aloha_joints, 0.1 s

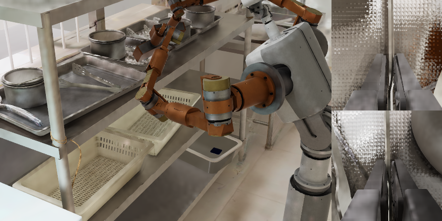R joints 52 59 -21 -76 62 84 100, 922 -358 23, 61 -40 -69, -57 -82 -2, 2. L joints -22 100 -40 -63 -27 79 -55, 852 -121 27, 59 -41 -69, -37 -90 22, 3. Base. Camera -275 1498 771, 47 -75 -46, -85 -53 0
[-0.391, 1.745, -0.699, -1.093, -0.468, 1.382, -0.965, 0.04, 0.913, 1.023, -0.362, -1.322, 1.079, 1.463, 1.745, 0.02, 0.000, 0.000, 0.000]

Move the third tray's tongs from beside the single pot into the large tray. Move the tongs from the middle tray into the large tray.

[-0.393, 1.743, -0.699, -1.097, -0.472, 1.378, -0.961, 0.00, 0.913, 1.021, -0.362, -1.323, 1.078, 1.460, 1.746, 0.00, 0.000, 0.000, 0.000]
